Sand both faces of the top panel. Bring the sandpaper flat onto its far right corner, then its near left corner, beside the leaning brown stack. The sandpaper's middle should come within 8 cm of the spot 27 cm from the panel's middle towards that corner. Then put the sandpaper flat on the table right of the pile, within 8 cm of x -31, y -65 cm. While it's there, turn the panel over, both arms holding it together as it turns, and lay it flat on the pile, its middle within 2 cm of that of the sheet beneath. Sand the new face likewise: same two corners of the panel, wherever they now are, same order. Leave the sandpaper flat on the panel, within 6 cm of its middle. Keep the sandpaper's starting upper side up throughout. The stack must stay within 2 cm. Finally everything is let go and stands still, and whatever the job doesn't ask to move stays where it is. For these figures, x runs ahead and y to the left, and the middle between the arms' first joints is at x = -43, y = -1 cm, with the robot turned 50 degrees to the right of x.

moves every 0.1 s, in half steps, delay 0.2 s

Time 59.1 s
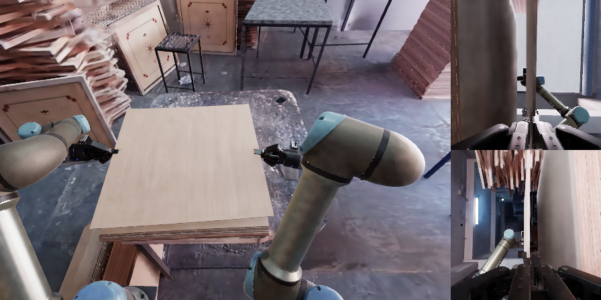C550 R526693407402497521497600499005 L383689407600503500503400501005

R498504500 L497520510500502494495
R500502500502502496495 L499518508
R498502500 L499518508500502496495
R498502500500502496495 L500516506
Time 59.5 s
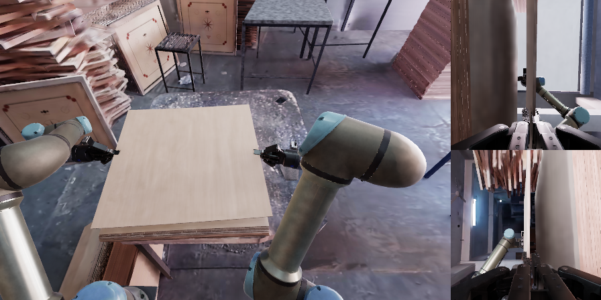C550 R525694407402499522499600500005 L382692408600501499501400500005

L500514506500502496495
R498502498 L500512504
L500512506
R498502500500502498495 L500510504500502498495
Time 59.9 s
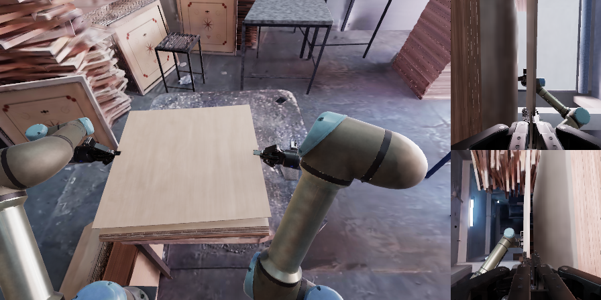C550 R525694407403501523501600500005 L382695410600499498499400500005

L500510504
L500508502
R500500500 L500508502
L500506504500502498495
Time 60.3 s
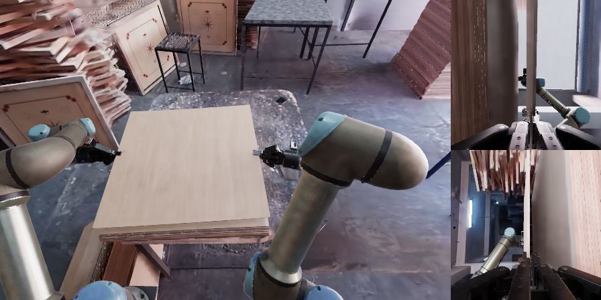C550 R525695407403502524502600500005 L382697410600499497499400500005

R500502500500502498495 L500506504
L500506502
R500500500 L500506500
L500506502500500496495
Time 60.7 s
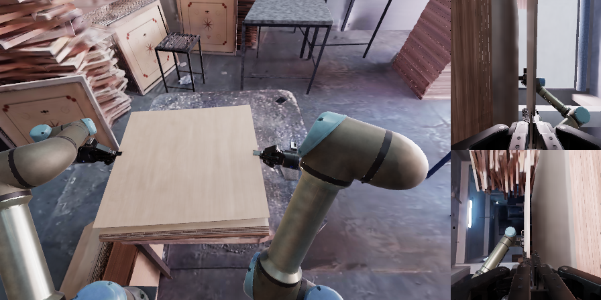C550 R525695407403502524502600500005 L382698411600499496499400500005

R500502500 L498506502
R498502500 L498506502
L498504502
R500502500500502498495 L498506502
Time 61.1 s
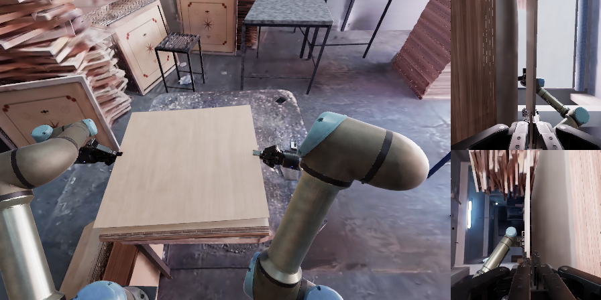C550 R525695407403502524502600500005 L382699411600497496497400500005

R500502500 L500506502
L500506502
R500500500 L500504502500502498495
hold
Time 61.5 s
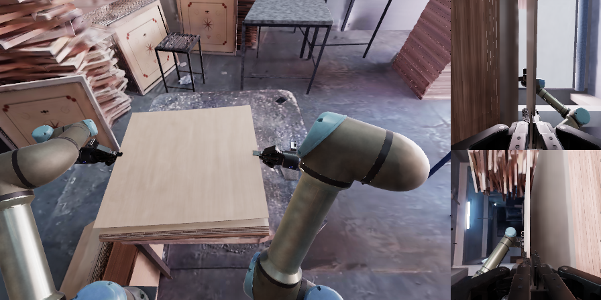C550 R525695406403503525503600500005 L382700412600497496497400500005

hold
hold
hold
R500502498 L500502496
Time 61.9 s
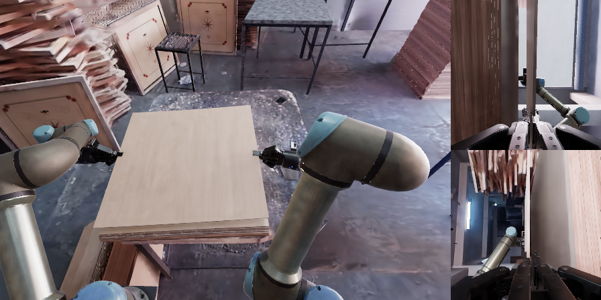C550 R525695406403503525503600500005 L382700412600497496497400500005

R500504496 L500504496
R500508494 L501508492
R502510494 L501508492
R502510494 L501508490
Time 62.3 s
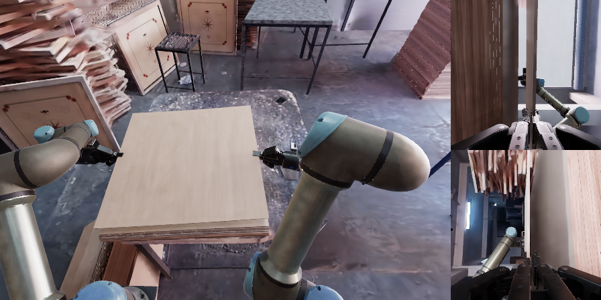C550 R525695406403503525503600500005 L382701412600497496497400500005

R502510494 L501504492
R500506496 L496498494502498500514
R500504498 L494494498502498500507
L482492499502498500510
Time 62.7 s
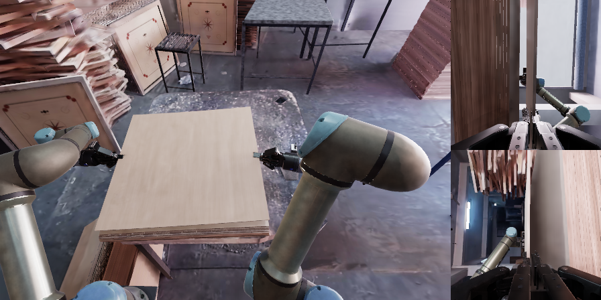C550 R525697405403503525503600500005 L382702410600496496496400501005

L474496498
L466498498
L466500500
L466500500
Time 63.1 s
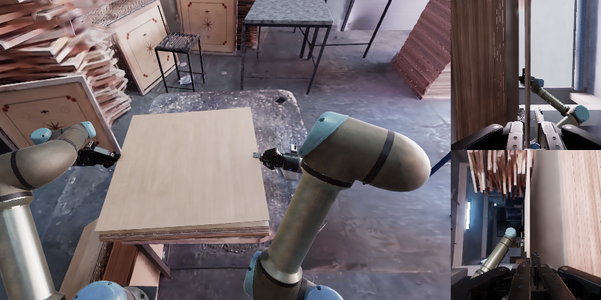C550 R525697405403503525503600500005 L378701410600497496497400499015

L470500500
R500500498500498498495 L470500498498496500507
R500500498500498496495 L470496498498494500507
R500498500501500484514 L468496500500492500514
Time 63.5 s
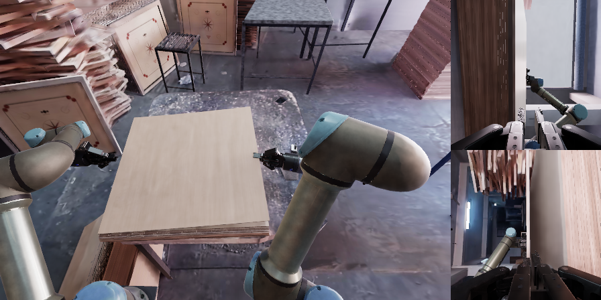C550 R525697405403503525503600500005 L372701410600497497497400500015

R500496500502500472507 L470496500500492500508
R500494500501500462515 L470496498500492500515
R500496500501500460505 L470494496500492500508
R498496500501500460515 L475486490500492500516
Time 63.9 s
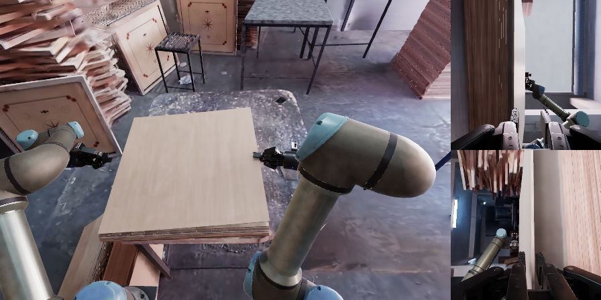C550 R525697405405517525518598501013 L366700409600497502497400500030

R498498500501500458509 L479482486500492500509
R496498500501500458516 L481476483500492500516
R496500502501500458508 L483478485500492500509
R494500502503500460515 L481478483500490500517
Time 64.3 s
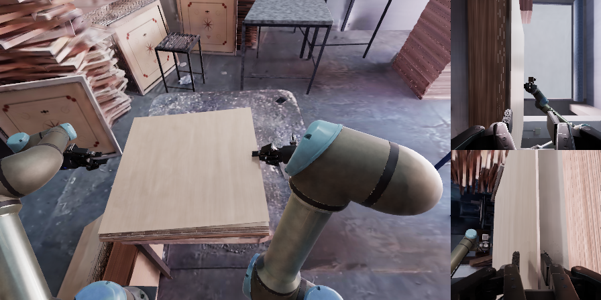C550 R525697405413542525543590501029 L362698407600497507497400500046

R494502502501500460508 L483478483502490500509
R494504502503500458512 L481478483502492500516
R496506502501500458505 L483478483502492500508
R502504502503502464506 L481478483500492500516
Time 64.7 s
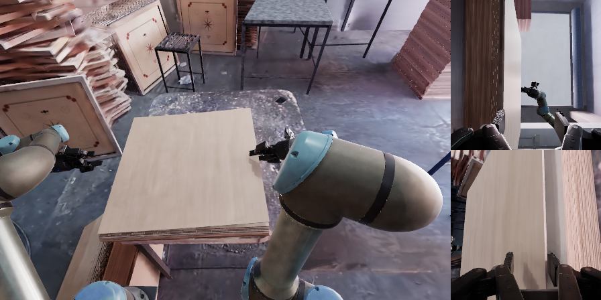C550 R524698405426562525565576502044 L359694404599497513497400499064

R510504503502502470500 L481478483500490500509
R520502503501500482500 L483478485500492500516
R526500502501500492500 L485480483500492500508
R532494502 L491486489500496500507
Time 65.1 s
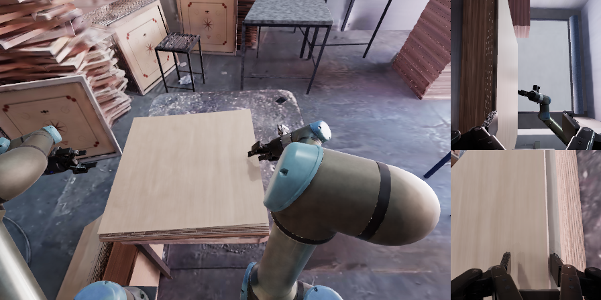C550 R525699405440576525579562502050 L355691401598497518497400499080

R530496502 L494492494
R522496504
R516490503500500494512
R514486503501500490512
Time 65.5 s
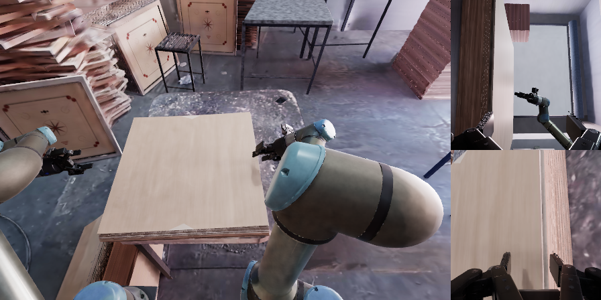C550 R530699405440576526579562502050 L354689400598497520497400499088

R514482503501500488512
R512486503501502490500
R510486503501502492519
R508486503503500492519
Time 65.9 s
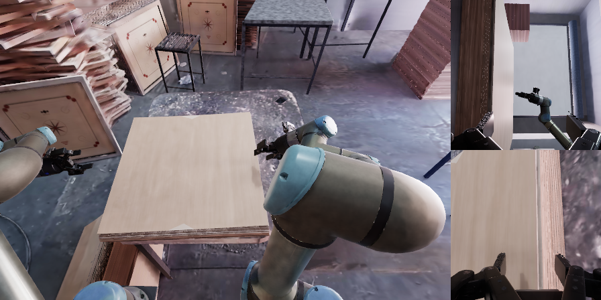C550 R532696405444579525582557502062 L354689400598497520497400499088

R508486503503500492518
R508488503501500492505
R508488503501502492500
R508488503501500492500
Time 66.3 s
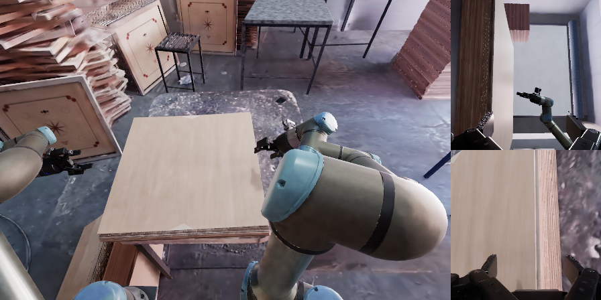C550 R534695405448581526585553503081 L354689400598497520497400499088

R506490502502500494500
R506492502500500494500
R504492502
R504490502
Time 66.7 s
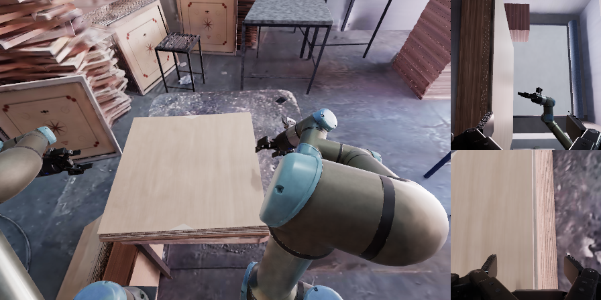C550 R535693405451583526587550503081 L354689400598497520497400499088

R504492502502502496500
R506492502
R504494502
R504494502500500496506
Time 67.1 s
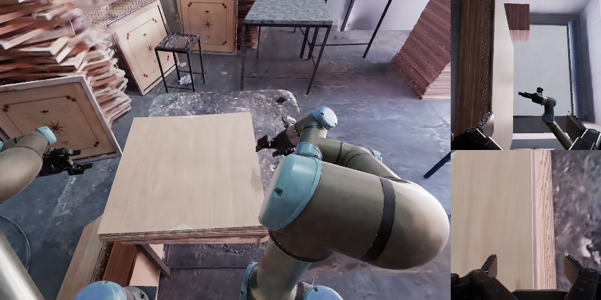C550 R535692405453584526588548503081 L354689400598497520497400499088

R504494502500500496506
R504492502500500496506
R504492502
R504492502500500496500
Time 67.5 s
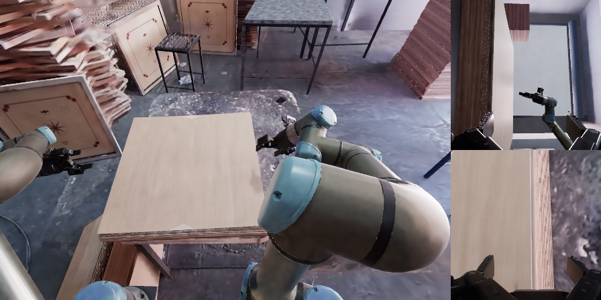C550 R536692405454585526588547503087 L354689400598497520497400499088

R504492502
R504492502502500494500
R504494502
R504496502
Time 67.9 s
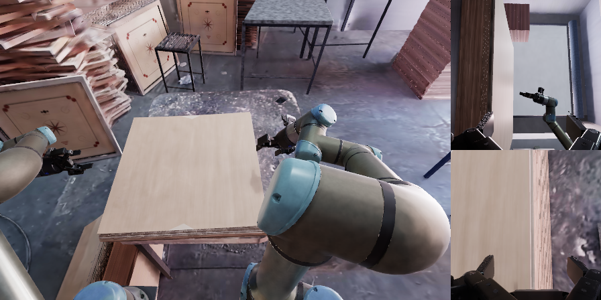C550 R536691405456586526589545503087 L354689400598497520497400499088

hold
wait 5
R508506499496502496500
R529524492491502487500
R559548484482502475500
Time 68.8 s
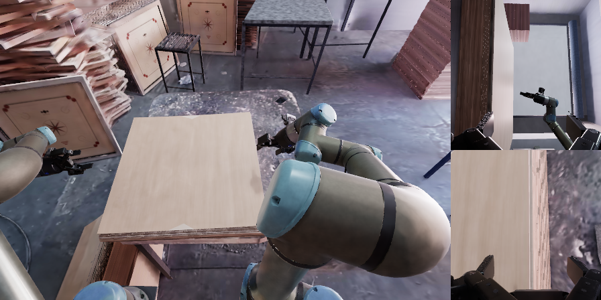C550 R537690405457586526590544503087 L354689400598497520497400499088

R586566476476502464500
R602568471473502456500
R607560467471502454500
R602548469473502456500
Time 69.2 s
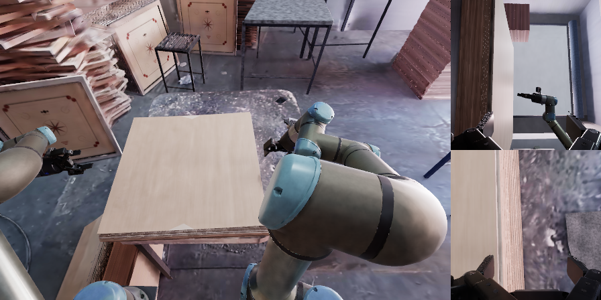C550 R551700401477596515597524497087 L354689400598497520497400499088

R586532474478502464500
R555520482486500477500
R525508492493500489500
R504504498
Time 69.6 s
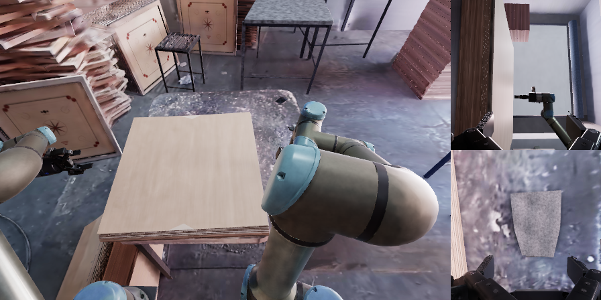C550 R567707396501600501600499494087 L354689400598497520497400499088

hold
hold
hold
R502536504
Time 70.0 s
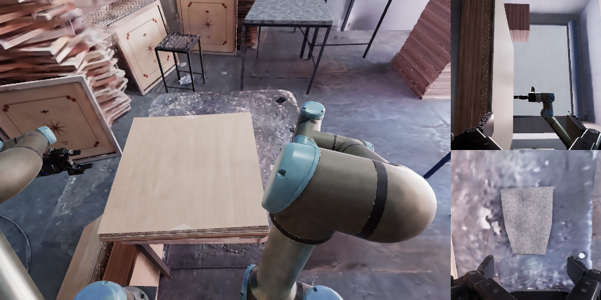C550 R568707396502600500600498494087 L354689400598497520497400499088

R501600508500498502500
R502626504
R500582500
R500524498
hold
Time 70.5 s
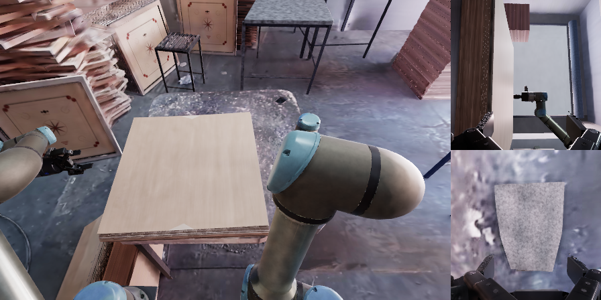C550 R568724397501600500600499495087 L354689400598497520497400499088

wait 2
R500502498492498499500
R500502498484498499500
R502506500478498500500
R502508500478500500500
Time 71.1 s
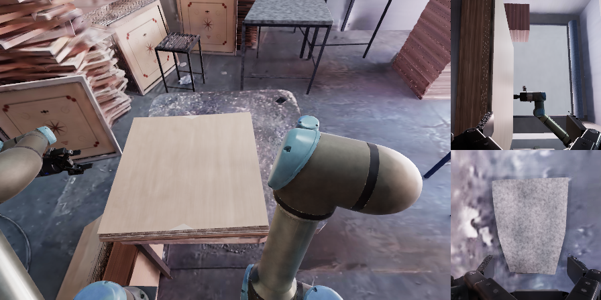C550 R568724397501600495600499496087 L354689400598497520497400499088

R500508500480500501500
R500508500488500499500
R500508500
R500508500
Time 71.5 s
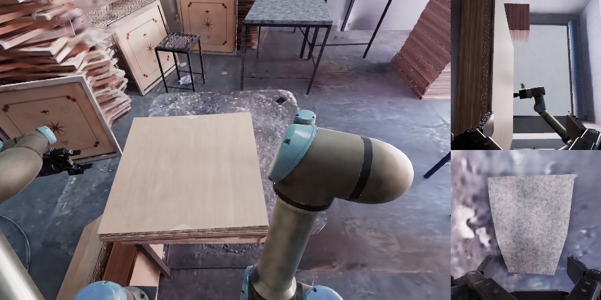C550 R568726397501599483600498496087 L354689400598497520497400499088

R500506500
R500506500
R500506500
R500506500
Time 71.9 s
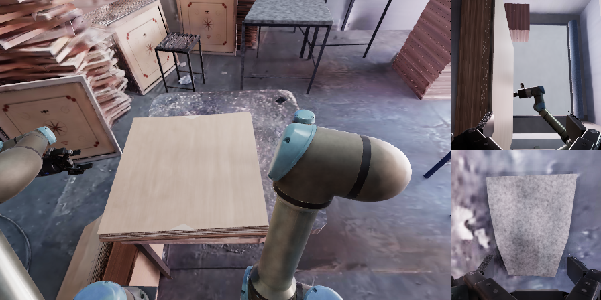C550 R568726397501599483600498496087 L354689400598497520497400499088

R500508500
R500508500
R500508500
R500506500
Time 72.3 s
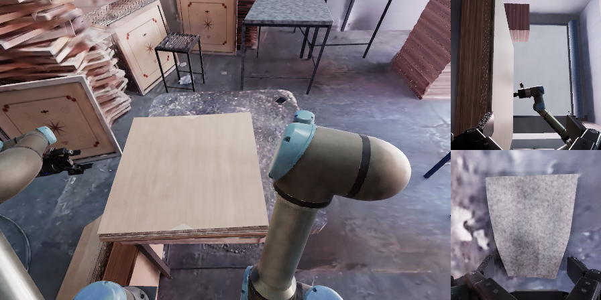C550 R568727397501599483600498496087 L354689400598497520497400499088

R500506498
R500504498
hold
R500502500500500500491
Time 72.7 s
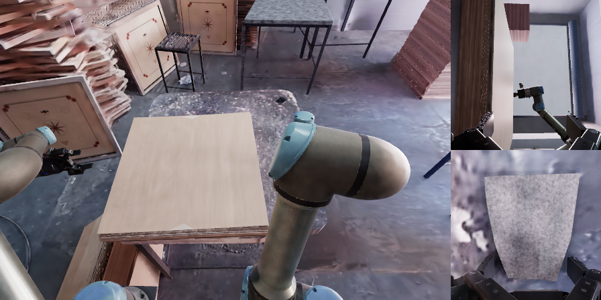C550 R568728397501599483600498496087 L354689400598497520497400499088

R500502500500500500491
R500502500500500500485
R500496498498500500493
R500496500498500500487
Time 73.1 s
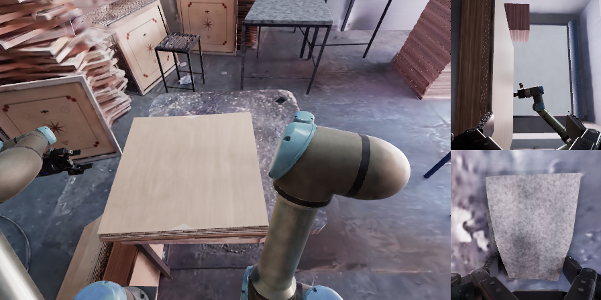C550 R568728397501599483600498496079 L354689400598497520497400499088

R500496500500500500492
R498496500500500500488
R500498500500500500488
R500498500500500500488
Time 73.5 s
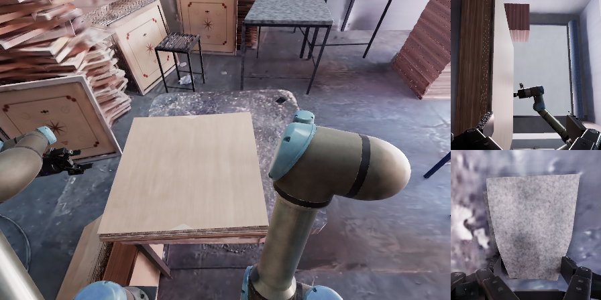C550 R568727396501598483600498496073 L354689400598497520497400499088

hold
hold
hold
R494480500500506500490
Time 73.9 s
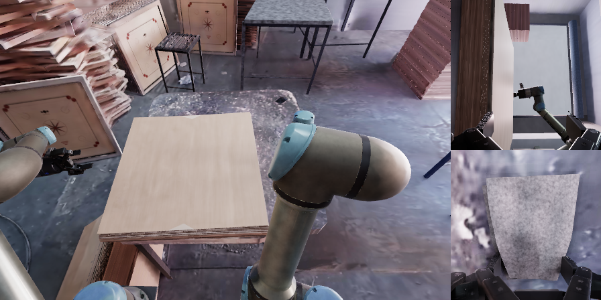C550 R568727396501598482600498496073 L354689400598497520497400499088

R478434494500518500490
R459380485498532502490
R446346472498540502490
R446350464498540502490
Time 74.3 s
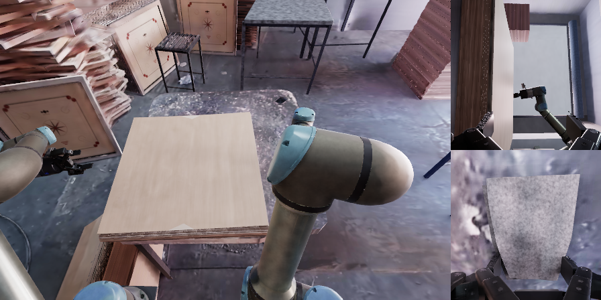C550 R565717395499598482599499486073 L354689400598497520497400499088

R460392469498528500490
R481448485498512500490
R494488498
hold
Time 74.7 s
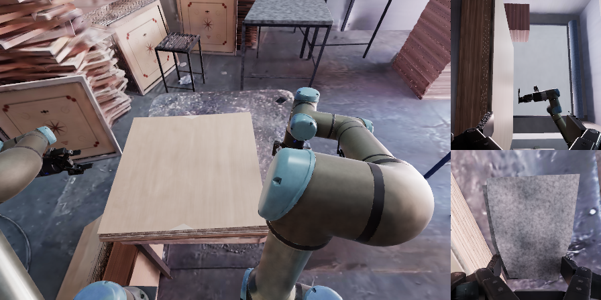C550 R557696390495598481595499468073 L354689400598497520497400499088

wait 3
R494500500500502500490
R474502494502508500490
R449504486502516500490
R421506476502522500490
R402508467502528500490
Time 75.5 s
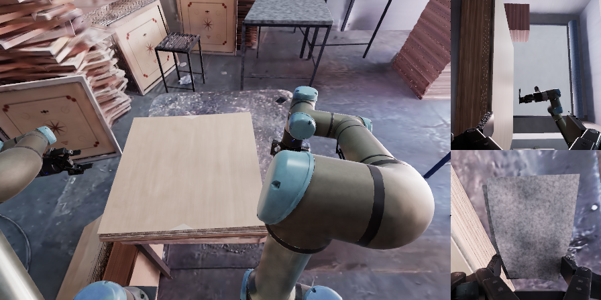C550 R553696389494598482593499464073 L354689400598497520497400499088

R385508456502532500490
R376510445502536502490
R372510437500538502490
R373512429498538504490
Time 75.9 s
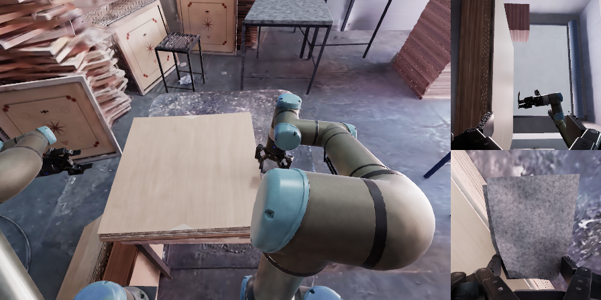C550 R533698382490598484584500446073 L354689400598497520497400499088

R377510423498538504490
R385512420496536504490
R399510421496534504490
R413510428494530504490
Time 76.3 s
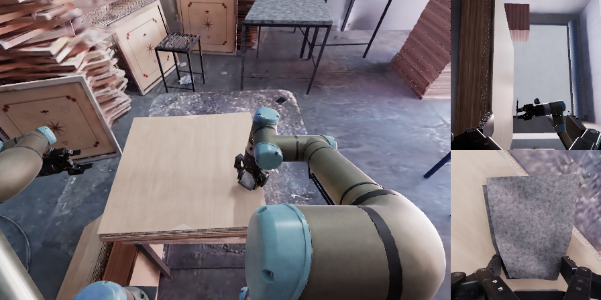C550 R510700368484598486569500428073 L354689400598497520497400499088

R430508437496526504490
R447506450496520502490
R470504468498512500490
R487500485
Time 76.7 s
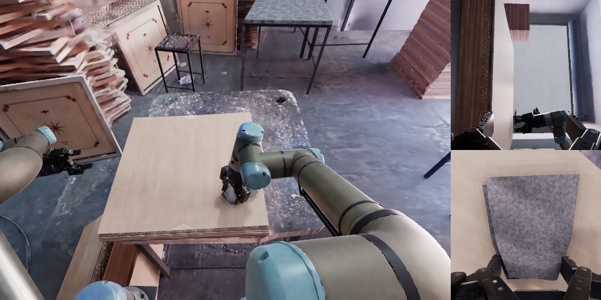C550 R497702356480597486556499417073 L354689400598497520497400499088

R496500496
hold
hold
hold
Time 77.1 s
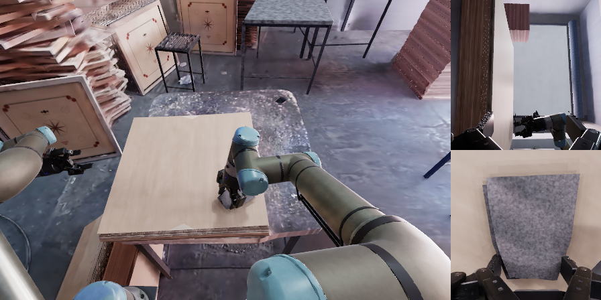C550 R495702354480597486554498416073 L354689400598497520497400499088

hold
R500502500
R500504500
R500510500
R500514498
R500516498
R500516500
R500514500
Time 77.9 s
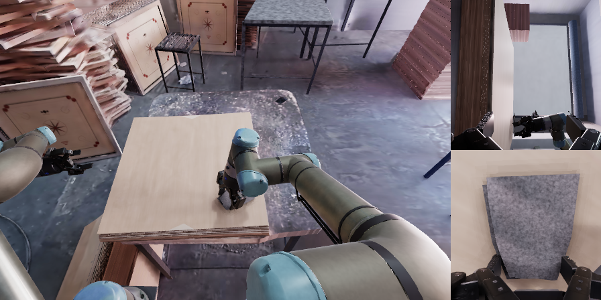C550 R495704354480597486554499416073 L354689400598497520497400499088

R500514500
R500508500498500502490
R500506500
R498500502498502504490
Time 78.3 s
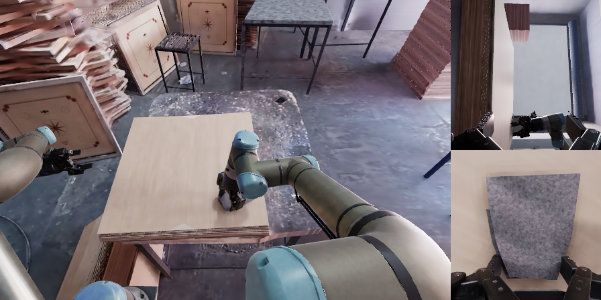C550 R495706354480597486554498416073 L354689400598497520497400499088

R496500506
R487500515500506502490
R480500523500508502490
R476500526500508502490
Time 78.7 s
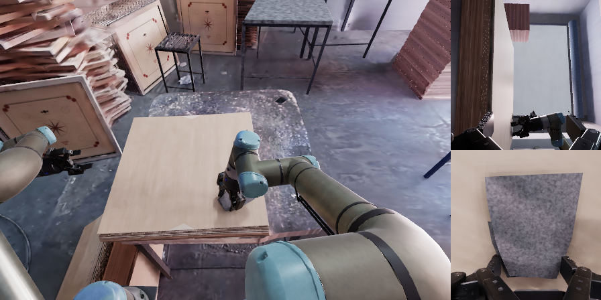C550 R494706355478596485553499415073 L354689400598497520497400499088

R476500524500508502490
R476500524500508500490
R476500524500508500490
R478500525500508500490
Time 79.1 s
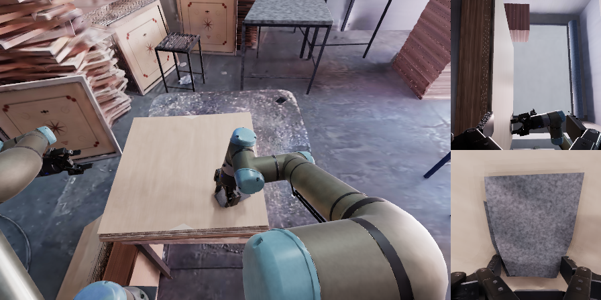C550 R490706359477596486548499412073 L354689400598497520497400499088

R480500523500508502490
R478500523500508502490
R476500524500508502490
R476500524500508500490
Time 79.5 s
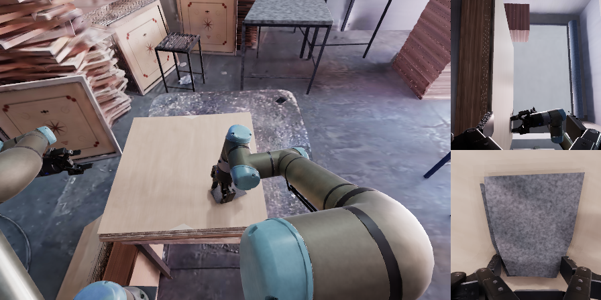C550 R486706364475596487543499410073 L354689400598497520497400499088

R478500525500508502490
R478500525502508502490
R476500524502508502490
R476500524500510500490
